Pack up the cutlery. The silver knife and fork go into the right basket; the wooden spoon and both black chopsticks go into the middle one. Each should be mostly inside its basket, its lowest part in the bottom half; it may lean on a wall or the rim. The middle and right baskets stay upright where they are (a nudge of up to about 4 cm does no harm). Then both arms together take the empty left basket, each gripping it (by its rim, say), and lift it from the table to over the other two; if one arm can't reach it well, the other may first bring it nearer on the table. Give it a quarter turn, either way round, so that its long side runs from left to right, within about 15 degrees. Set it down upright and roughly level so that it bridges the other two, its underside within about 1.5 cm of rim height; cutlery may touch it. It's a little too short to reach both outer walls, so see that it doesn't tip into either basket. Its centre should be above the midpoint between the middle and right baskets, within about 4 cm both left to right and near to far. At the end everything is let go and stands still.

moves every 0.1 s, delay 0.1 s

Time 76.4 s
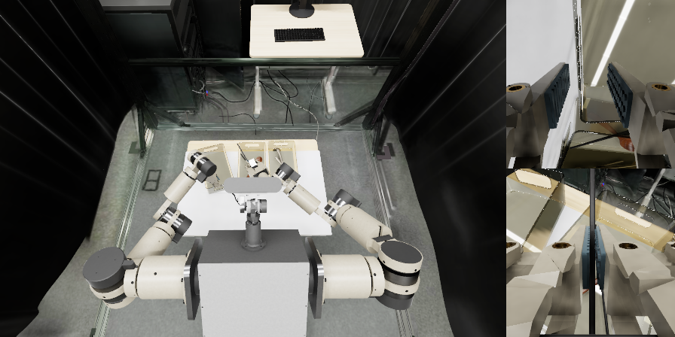C561 R487787420467561572587489549004e570742330 L450800393520598509469497595031e407743332

R509518513499498496500e493499498
R507515509499499497500e494499498
R504511505498499498500e495499499
R502507502e497499499
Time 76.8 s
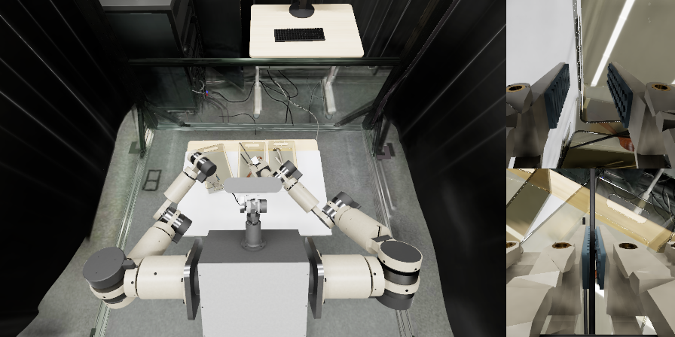C561 R490794426468563571585486551004e568742329 L450800393520598509469497595031e407743332

R501503501e499500500
hold
hold
hold
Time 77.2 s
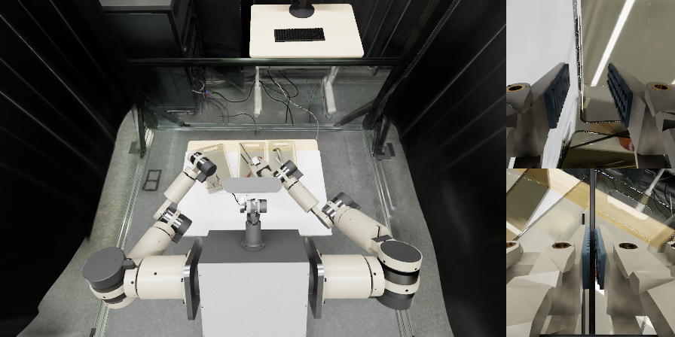C561 R491795426468564570585486551004e567742329 L450800393520598509469497595031e407743332

hold
R500505500
R500511500
R500513500
R500513499
R500513499
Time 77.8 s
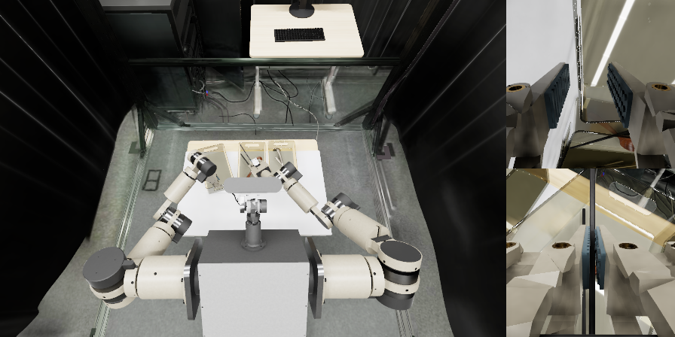C561 R491799426468564570584485552004e566742329 L450800393520598509469497595031e407743332

R500513500
R500513500
R500513499
R500513499
